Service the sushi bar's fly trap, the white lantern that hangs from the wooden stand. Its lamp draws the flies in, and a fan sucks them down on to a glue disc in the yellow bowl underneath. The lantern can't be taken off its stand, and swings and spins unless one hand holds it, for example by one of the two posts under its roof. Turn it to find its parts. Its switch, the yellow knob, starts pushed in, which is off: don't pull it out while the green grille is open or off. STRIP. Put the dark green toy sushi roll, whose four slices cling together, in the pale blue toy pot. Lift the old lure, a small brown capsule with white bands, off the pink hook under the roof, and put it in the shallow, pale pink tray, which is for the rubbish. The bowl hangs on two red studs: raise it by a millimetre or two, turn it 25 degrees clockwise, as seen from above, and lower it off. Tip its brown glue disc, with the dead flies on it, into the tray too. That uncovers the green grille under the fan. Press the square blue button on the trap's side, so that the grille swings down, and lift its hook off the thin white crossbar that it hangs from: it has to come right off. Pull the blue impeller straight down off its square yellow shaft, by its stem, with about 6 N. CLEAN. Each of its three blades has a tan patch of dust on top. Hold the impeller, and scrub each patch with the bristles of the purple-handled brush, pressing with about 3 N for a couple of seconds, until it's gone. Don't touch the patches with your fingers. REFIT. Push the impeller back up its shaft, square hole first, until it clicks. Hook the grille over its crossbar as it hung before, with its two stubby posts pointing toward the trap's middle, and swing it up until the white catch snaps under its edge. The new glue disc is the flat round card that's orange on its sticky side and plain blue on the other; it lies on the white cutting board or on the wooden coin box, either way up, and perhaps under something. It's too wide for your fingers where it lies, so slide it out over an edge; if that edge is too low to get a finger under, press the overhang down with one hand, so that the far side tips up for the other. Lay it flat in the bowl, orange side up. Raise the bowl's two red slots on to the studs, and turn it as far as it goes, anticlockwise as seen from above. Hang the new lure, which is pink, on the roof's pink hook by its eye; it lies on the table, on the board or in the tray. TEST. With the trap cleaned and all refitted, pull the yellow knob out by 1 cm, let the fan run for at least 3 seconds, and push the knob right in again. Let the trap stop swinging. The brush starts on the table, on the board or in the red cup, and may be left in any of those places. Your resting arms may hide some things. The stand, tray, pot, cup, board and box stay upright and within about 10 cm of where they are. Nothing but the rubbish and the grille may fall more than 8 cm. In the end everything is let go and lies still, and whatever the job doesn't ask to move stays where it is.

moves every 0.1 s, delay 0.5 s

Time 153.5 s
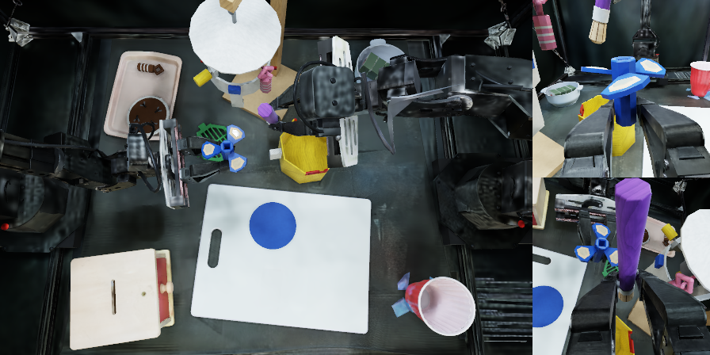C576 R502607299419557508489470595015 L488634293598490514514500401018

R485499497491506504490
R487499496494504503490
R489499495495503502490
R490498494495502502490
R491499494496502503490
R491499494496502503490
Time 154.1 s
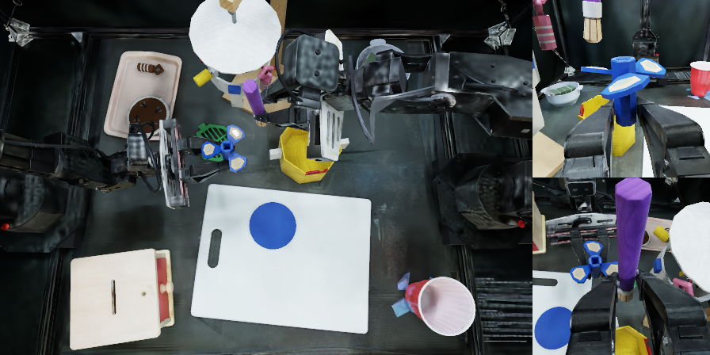C576 R497606301417555512505486599015 L488634293598490514514500401018

R491498494496502502490
R494498494
R498498494
R499499494
R500499494
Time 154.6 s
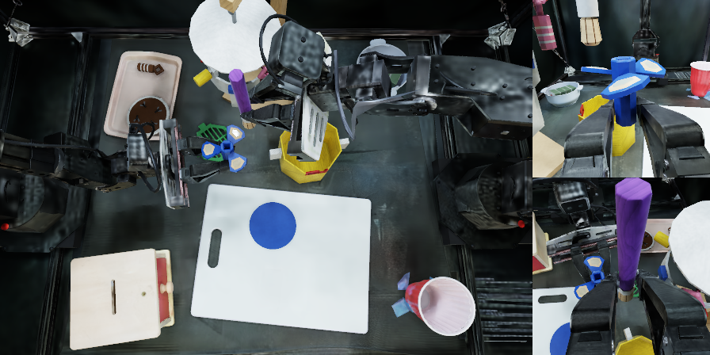C576 R492606302416553513513497599015 L488634293598490514514500401018

R500499494
R500499494
R500499495
R500499497
hold
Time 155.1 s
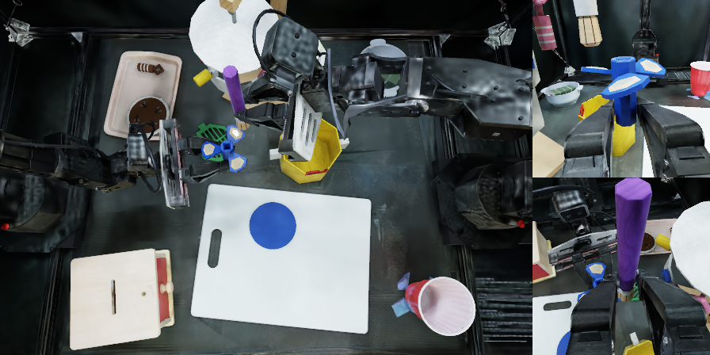C576 R491606302416552513516501599015 L488634293598490514514500401018

hold
hold
hold
hold
R498503499
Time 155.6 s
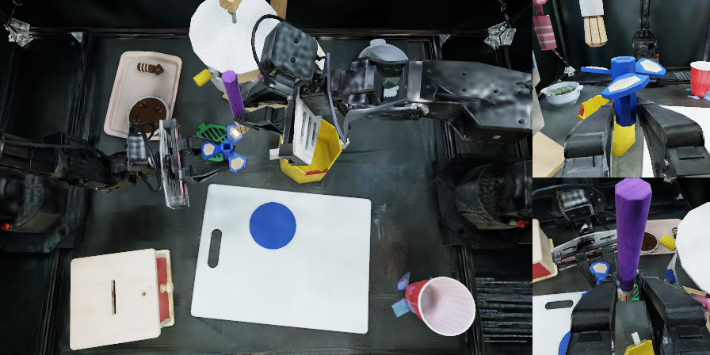C576 R490606300416552512515500599015 L488634293598490514514500401018

R496506499
R495508498
R496512499
R498513500
R500513500
R501516500
R501518499
R501516499
R502513499
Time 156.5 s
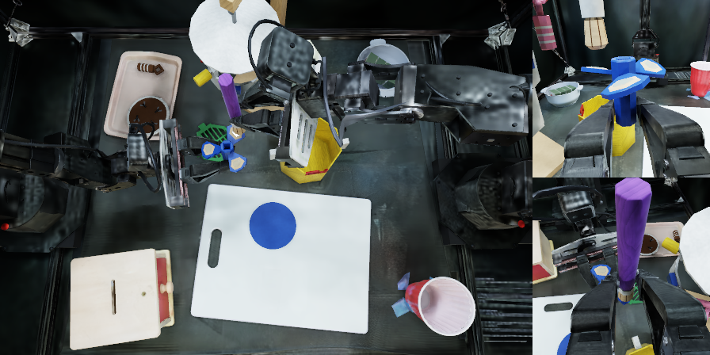C576 R489606300415551513514499599015 L488634293598490514514500401017

R502511500
R502511500
R502511500
R502511500
R501508500
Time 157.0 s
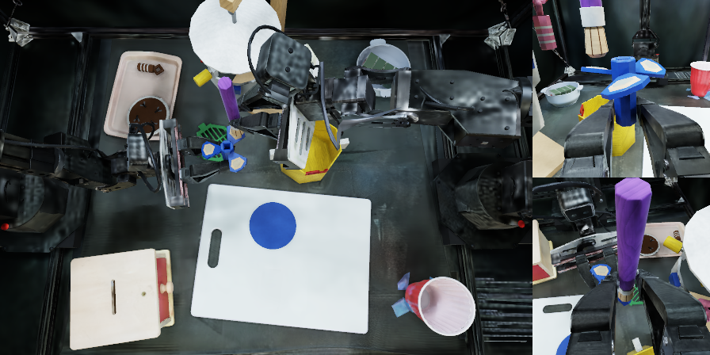C576 R489608300415550513514499599015 L488634293598490514514500401017

R501506500
R501502500
R500502500
hold
hold
hold
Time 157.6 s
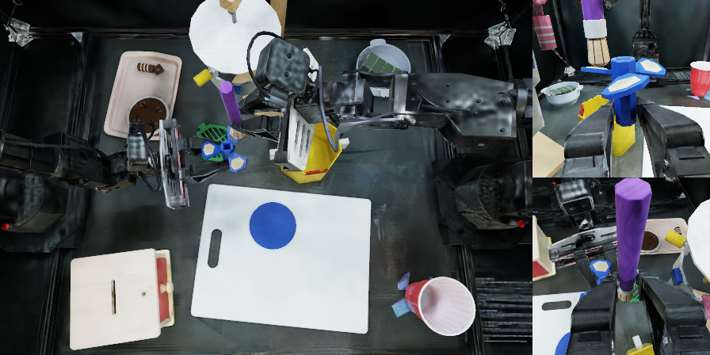C576 R489610300415552513514499599015 L488634293598490514514500401017

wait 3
R501501502
R502502504
R500501503
R499500502
R498500500
R498501498
R500501497
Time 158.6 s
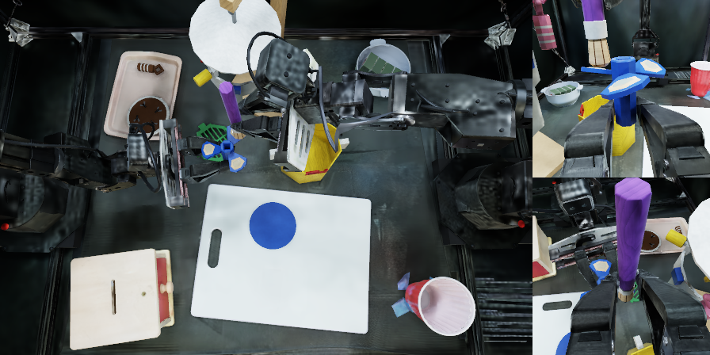C576 R489611300415552512514500599015 L488634293599490514514500401017

R502502498
R502501501
R503501503
R502501503
R500500505
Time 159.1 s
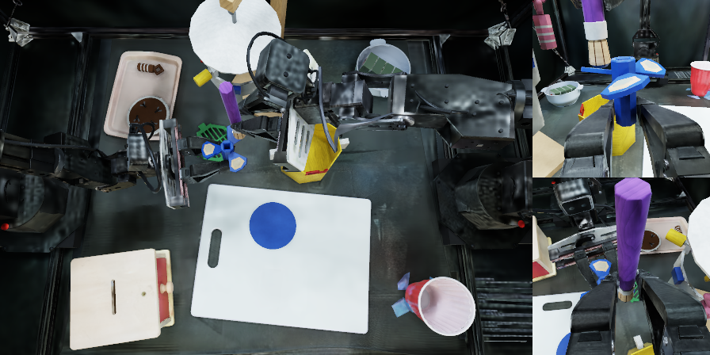C576 R489611300415552513515500599015 L488634293599490514514500401017

R499500503
R498499501
R498500499
R499500497
R500500499
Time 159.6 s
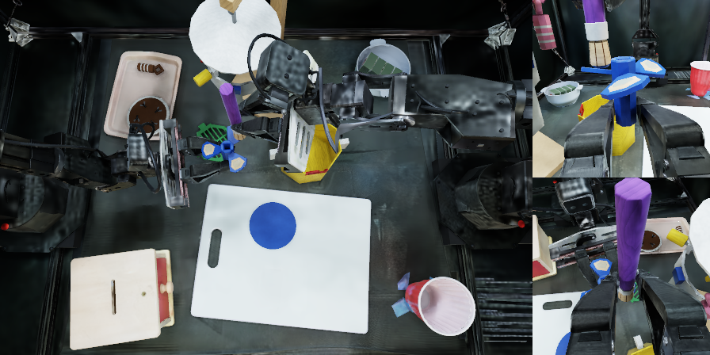C576 R489611299415552512514500599015 L488634293599490514514500401017

R502501500
R502501502
R502500505
R501500504
R500499502
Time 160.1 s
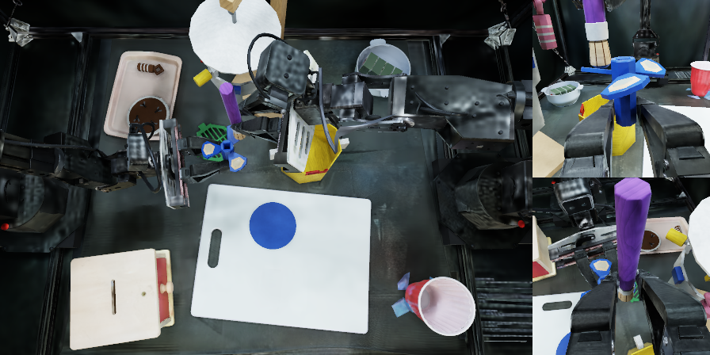C576 R489611300415552513515500599015 L488634293598490514514500401017

R501490502
R501481504
R492478508
R483475513
R473479510501501503490 L501502500
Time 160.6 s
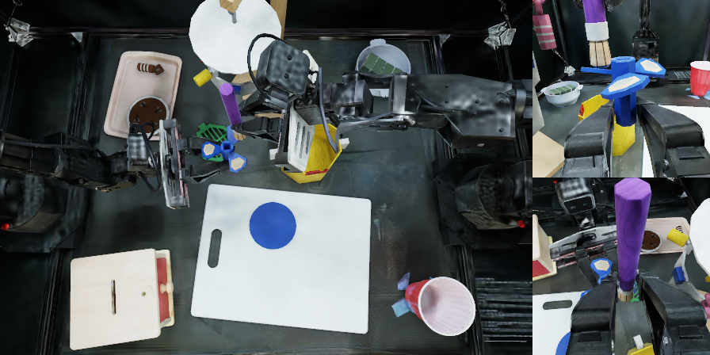C576 R489611299415552512514500599015 L488634293599490514514500401017

R468483507501501503490 L501502499
R472488495501501503490
R479490486501500503490
R486488483501499503490
R491491486502499503490
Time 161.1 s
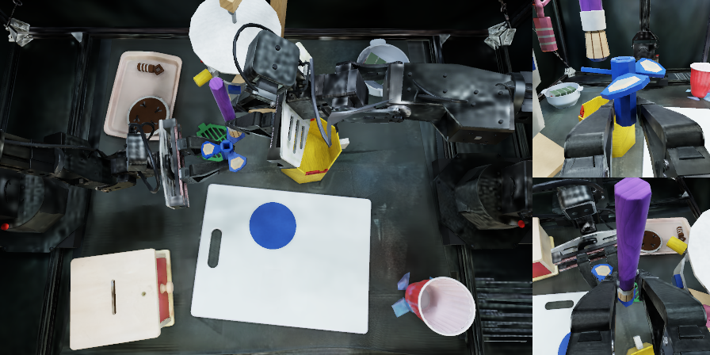C576 R486608300417554511513500599015 L488633293598489514514500401017

R495494491502500503490
R496495493502499503490
R498497495
R499501498
R500502500
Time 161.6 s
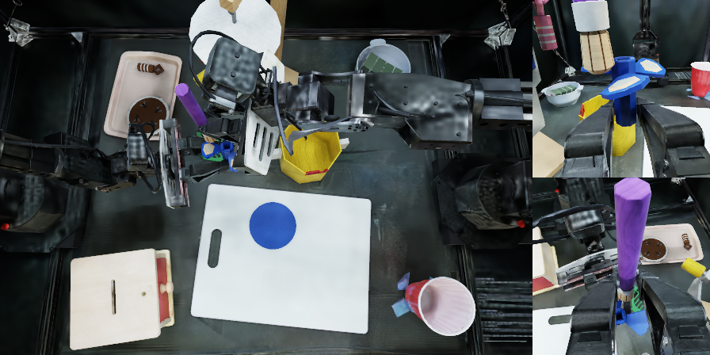C576 R477609297417554512515501599015 L488634293598490514514500401017

R500500500
R500500500
R500503500
hold
hold
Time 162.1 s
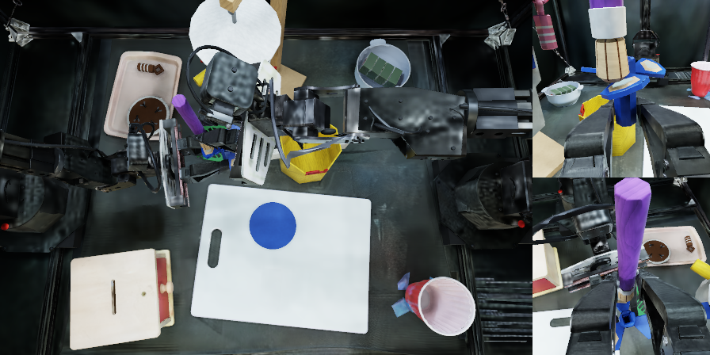C576 R476610295416553513515499599015 L488634293598490514514500401017

hold
hold
hold
hold
hold
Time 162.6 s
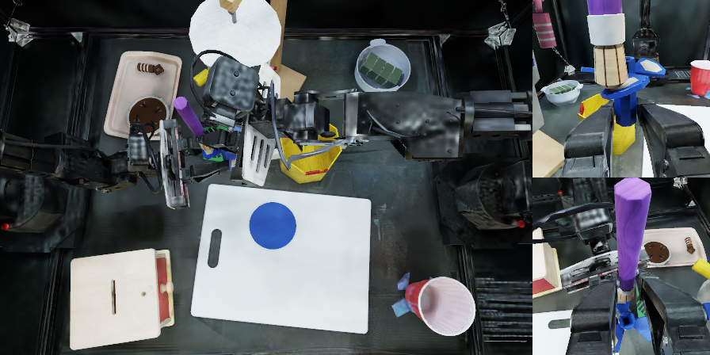C576 R476611295415552513514499599015 L488634293599491514514500401017

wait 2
R500499499
R499499499
R501499499
R503499498
R505499499
R505499500
R502500502
R498500503
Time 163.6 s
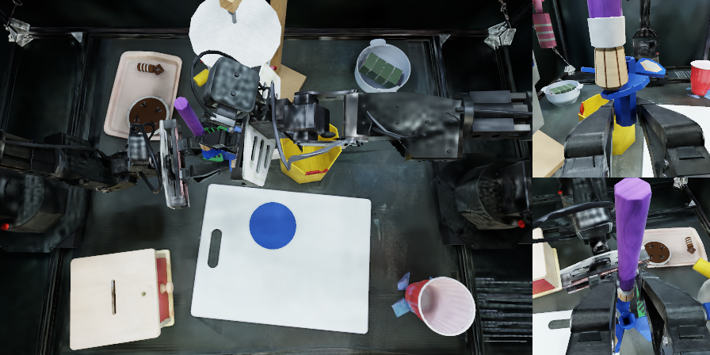C576 R476611295415552513514499599015 L488634293599490514514500401017

R496500502
R494499501
R496499500
R497498498
R500498498
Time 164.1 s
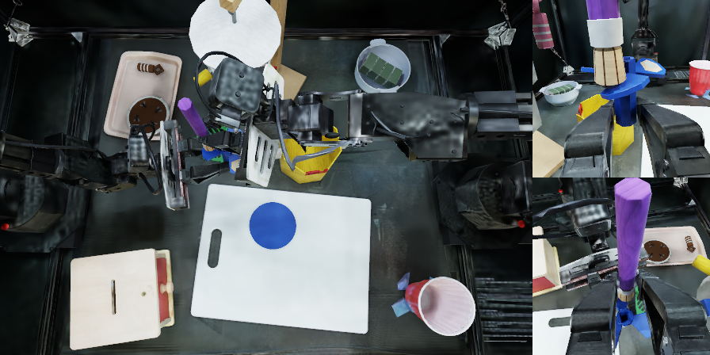C576 R477611295415552512514499599015 L488634293599490513514500401017

R502498498
R502499500
R502500501
R500500502
R497500502
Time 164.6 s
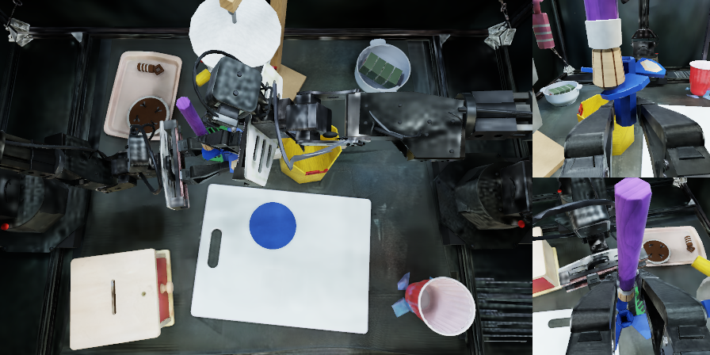C576 R477611295415552513515499599015 L488634293599490514514500401017

R496500501
R495499500
R496497500
R498496500
R498487499
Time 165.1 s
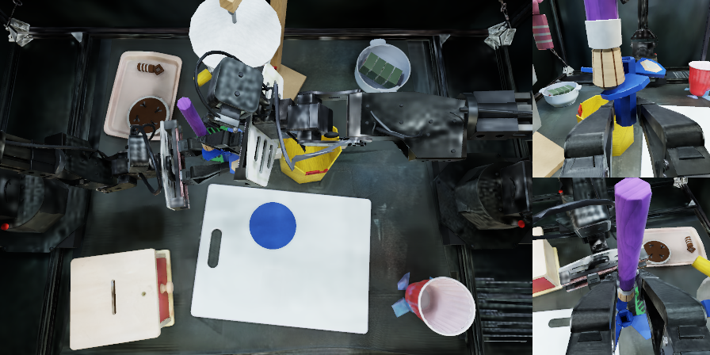C576 R477611295415551512514499599015 L488634292599490513513500401017

R497478499
R497477488
R496476478500500503490 L499502500
R504480471501499504490 L499502499
R513481471501499504490 L500502498
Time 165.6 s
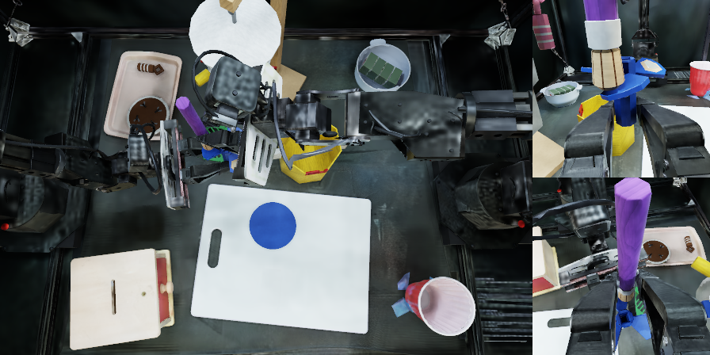C576 R477611295416552513514499599015 L488634293599490514514500401017

R522485482501499504490 L499502499
R524488493502499503490
R519490501501500503490
R513493503501500503490
R510496503501499503490
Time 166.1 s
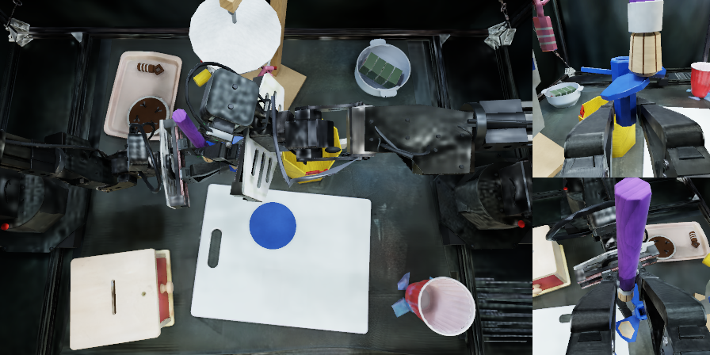C576 R478609288417554513516500599015 L488633293598489514514500401017

R506496504501499503490
R503496505500500503490
R501496504500500503490
R500497505500501503490
R500497506
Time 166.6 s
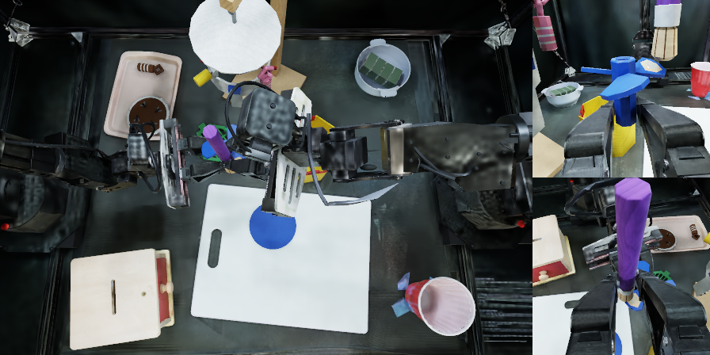C576 R486609285417554513515499599015 L488633293598490514514500401017

R499498506
R499500506
R500500506
R500500506
R500499506
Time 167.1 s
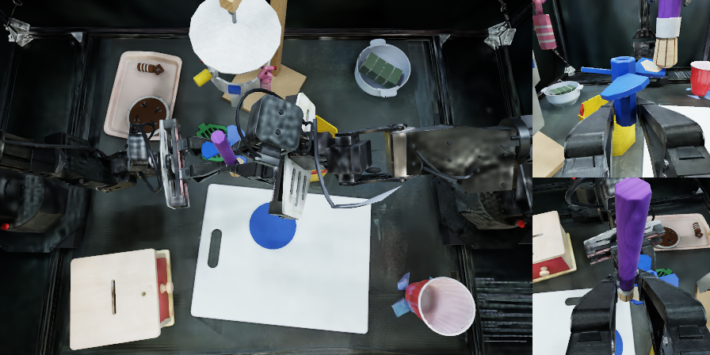C576 R488611284416553512514500599015 L488634293599490514514500401017

R500500506
R500499506
R500499506
R500499506
R500499505
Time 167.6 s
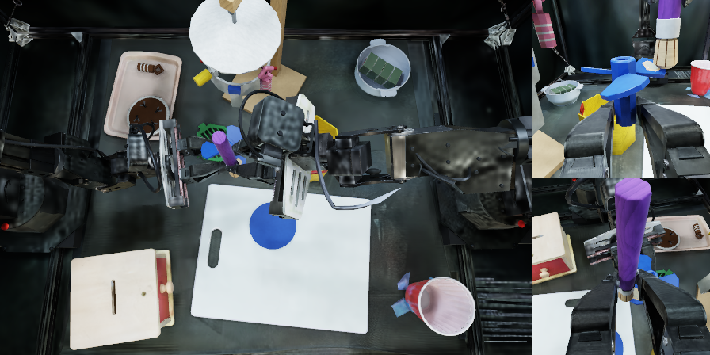C576 R487611284415552512514500599015 L488634293599490514514500401017

R500499504
R500499504
R500499503 L501499498
R500500503
R500500503 L501499498
L501499498
L501499498
L501499498
L501500498
R500499503 L501499498
R500499506
R499499508
R498499508
R496499505
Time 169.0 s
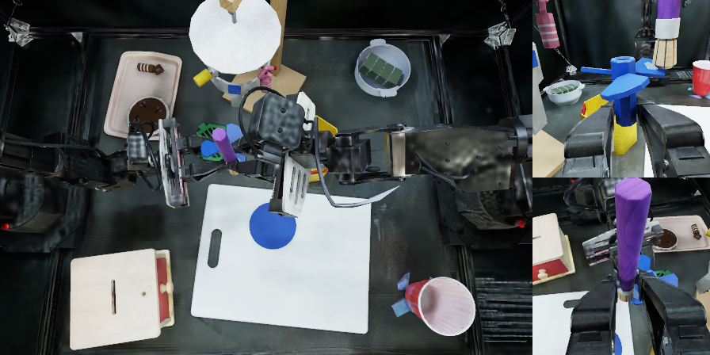C576 R487611285415552512514500599015 L488634294598490515515500401017

R495501504
R496501499
R497501495
R500501493
R502501491
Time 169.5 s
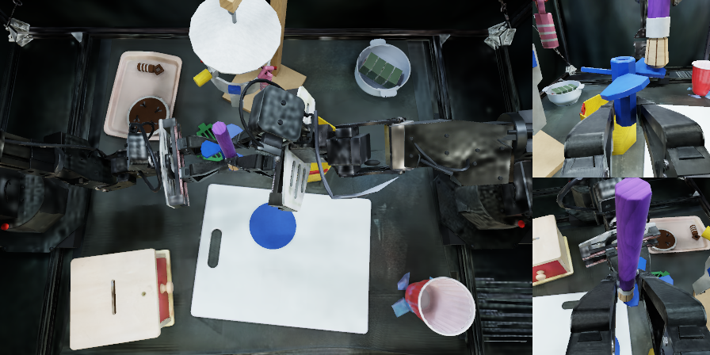C576 R487611287415552512515501599015 L488634294598490514515500401017

R501501494
R501500495
R499501497
R498501498
R497501498
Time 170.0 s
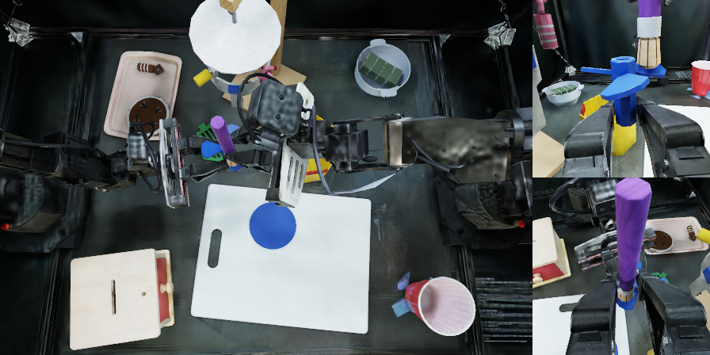C576 R487611289415551513516501599015 L488634294598490514514500401017

R496503495
R497502494
R499501492
R500502492
R501501492
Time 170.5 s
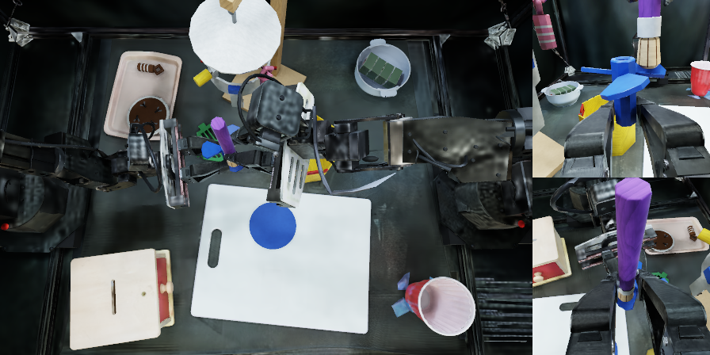C576 R487611288415551513515500599015 L488634293599490514514500401017

R501492492
R500484492
R500471492
R499460491
R498464489499498504490 L499502503
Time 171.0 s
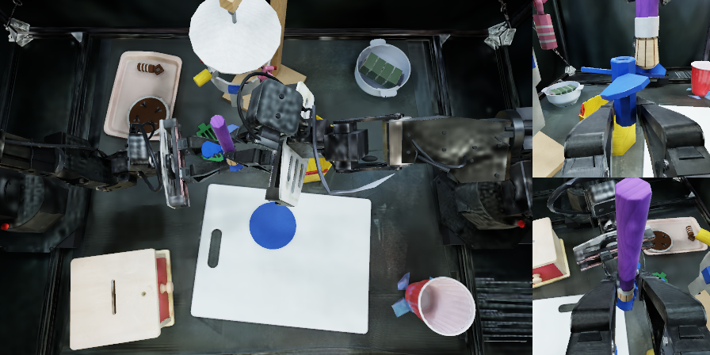C576 R487611289415551514516500599015 L488634293598490514514500401017

R498474488499497505490 L499502503
R498483488500497504490 L500502503
R498483488500497504490 L500502503
R498484488500497504490 L499502502
R498484488499497504490 L499502502
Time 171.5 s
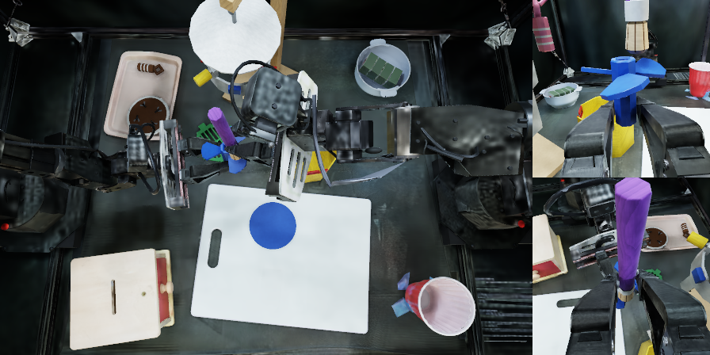C576 R488607290418555515517498599015 L488633293599489513513501401017

R497487489499498503490 L500501502
R498491490
R499495492
R500499497
hold
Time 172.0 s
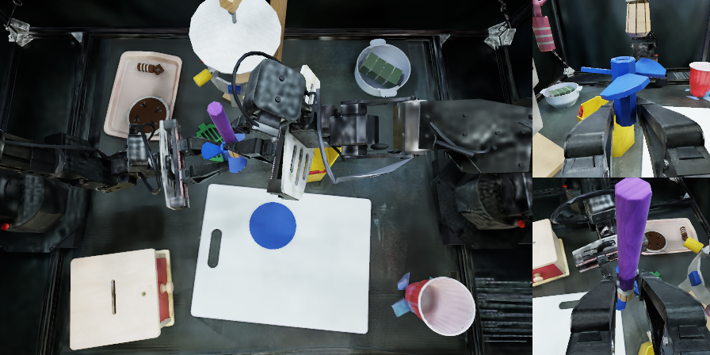C576 R488603290417554514516499599015 L488633293599490514514500401017

hold
hold
hold
hold
R503495495500500496490
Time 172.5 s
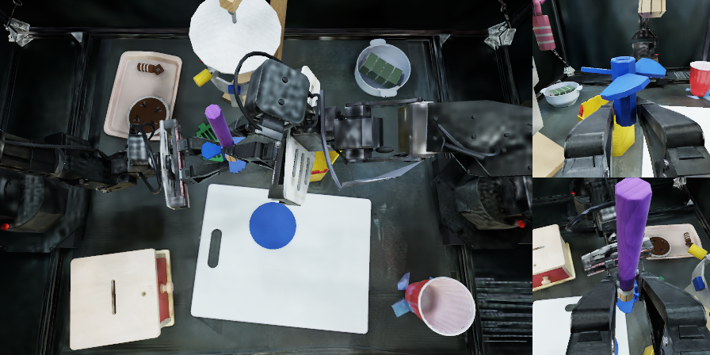C576 R487601287416552513515500599015 L488634293599490514514500401017

R506490491499500493490
R508492487499499490490
R509497486499499489490
R512510484498500485490
R514520480497500481490
R513528479497499480490
R511528482498499481490
R511528484498500483490
R511528485498500483490
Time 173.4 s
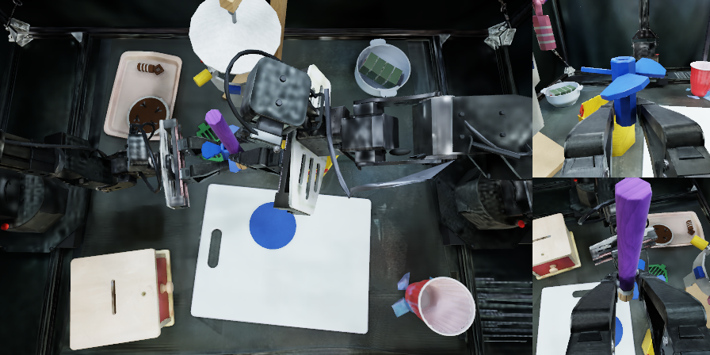C576 R491597283422562512515500599015 L488634293599490514514500401017

R512531482497500481490
R514535480497500479490
R511528484498499484490
R512529484498499484490
R513532483497500482490
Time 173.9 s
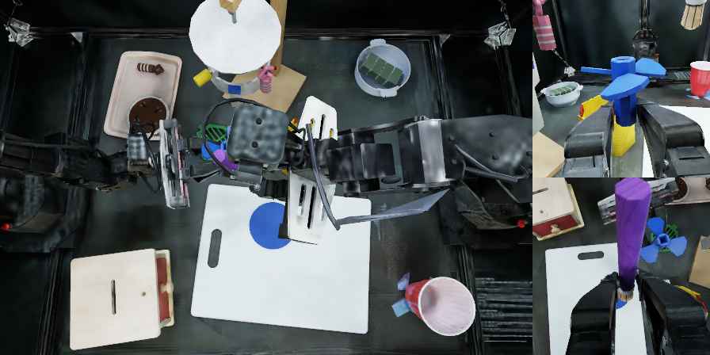C576 R497606275441580509515500599015 L488634293599490514514500401017

R510527486498500485490
R511529485498500485490
R513532483497500483490
R511527486498500485490
R511529486498499485490
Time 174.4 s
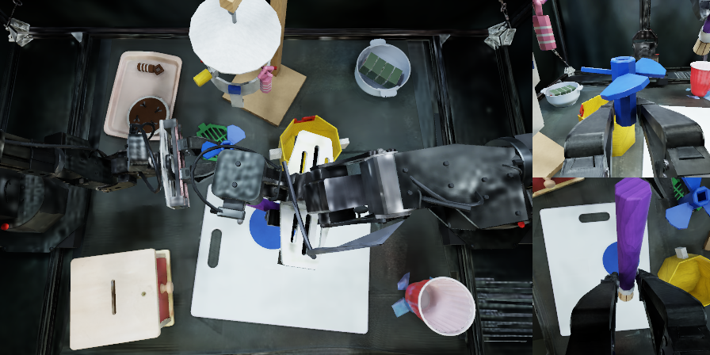C576 R503617268463593505515500599015 L488634293599490514514500401017

R513533484498500483490
R511528487498500485490
R512529486498500485490
R513533485497500483490
R512530487498499485490
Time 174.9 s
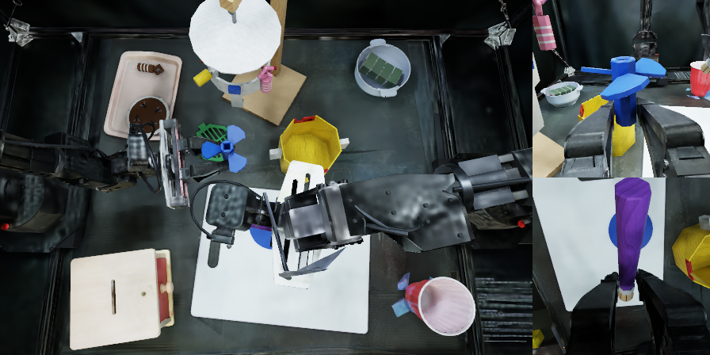C576 R508628261485599502515500599015 L488634293599490514514500401017

R512530486498499485490
R513533485497500484490
R513530486498500486490
R513531486498500485490
R514533484497499484490
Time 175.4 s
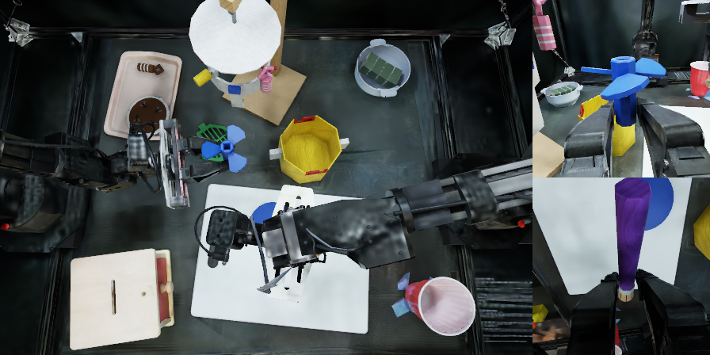C576 R513641255507600499516500599015 L488634293599490514514500401017

R514531486497500485490
R513531487498500485490
R513530487498500486490
R512528488498499487490
R510520491498499490490
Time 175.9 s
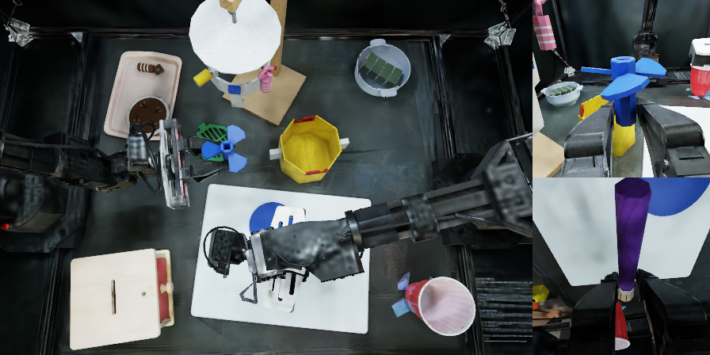C576 R518653249528596496516500599015 L488634293599490514514500401017

R506516495499499494490
R504515498499500496490
R504514499
R504513499
R504511500
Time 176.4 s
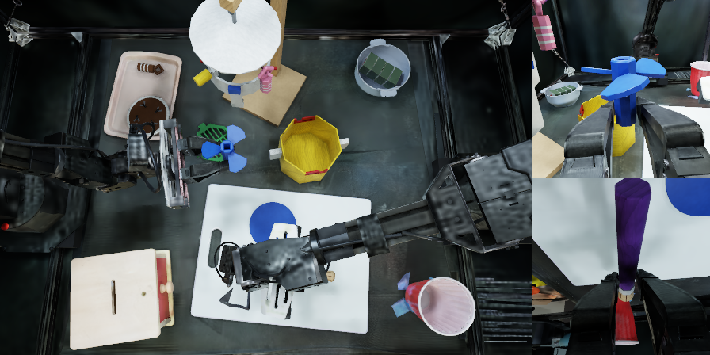C576 R522666244546589493516500599015 L488634293599490514514500401017

R506510500500499497490
R506511500500499497490
R506511500499499497490
R506509500499499497490
R507506500500499497490
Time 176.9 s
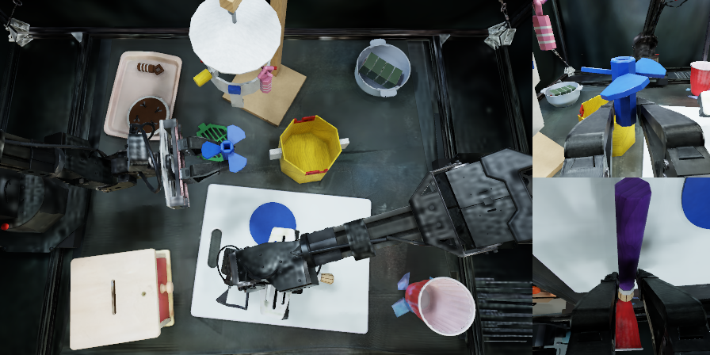C576 R522671243548587492517500599015 L488634293599490514514500401017

R506504501
R506503501500499498522
R506503501500499498522
R506502501500499498517
R506501501
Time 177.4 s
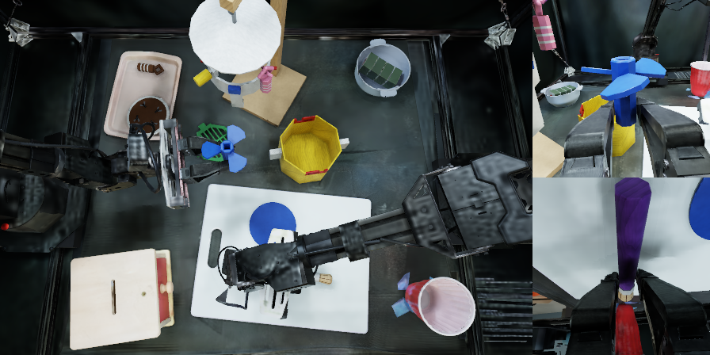C576 R522675243549587492517500599015 L488634293599490514514500401017

R504501501
R503500500
R501500500
hold
hold
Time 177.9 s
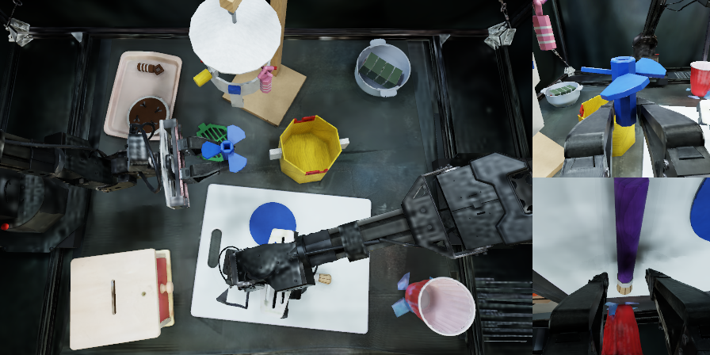C576 R523675243550586492517500599036 L488634293599490514514500401017

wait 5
R496490501 L493504504500501500490
R491481502 L486508508499502499490
R485470505500500503505 L478514516499503499490
R482465508501502505505 L472518521499505499490
R482468509502502506500 L475516519499504500490
R486473514503503510500 L476515521499504499490
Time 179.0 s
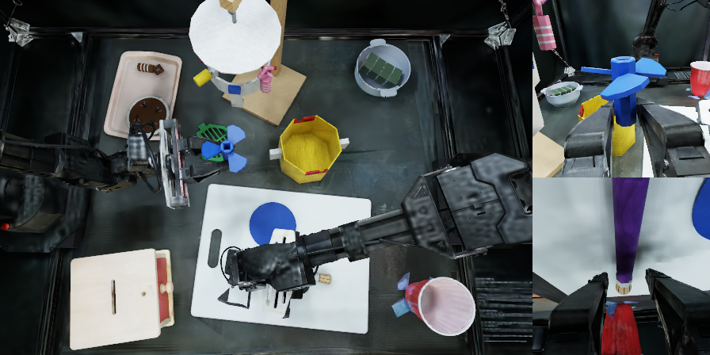C576 R524675243551586492516499599036 L488633293599490513514501401017

R489479517504504514500 L476515521499506499490
R492482520505505515500 L474516528498505499490
R495487517504504511500 L481512520498503500490
R496488517504504512500 L484510520499504500490
R496488519505504514500 L484510523500505499490
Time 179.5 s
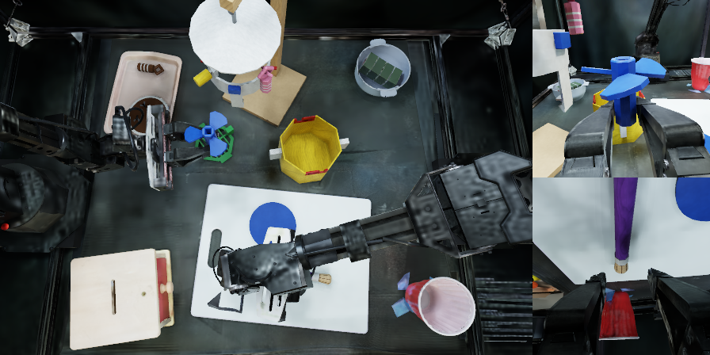C576 R521666244550587494515498599040 L479638301599487509509500400017

R495486521505504516500 L481511534500504499490
R496489517504503511500 L486507524
R496489519504503512500 L490505524
R496487523505503515500 L493506527499503499490
R496487522504503515500 L493506529
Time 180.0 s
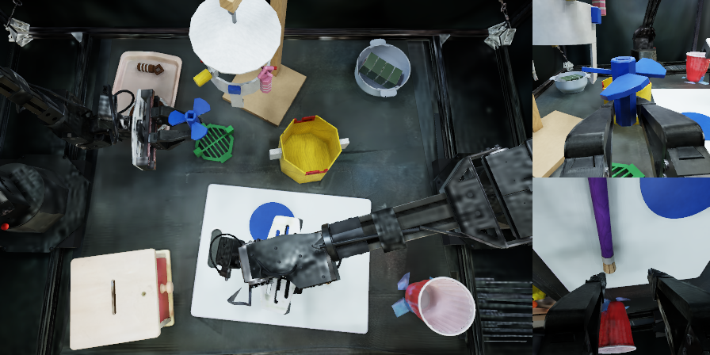C576 R519662248536593497518496598040 L471643310599487503503498400017

R496486525505503518500 L507501522
R496485528506502521500 L523496513500502500490
R495482531506501524500 L521497505
R495482532505501524500 L512497500
R495482533505501524500 L504498500
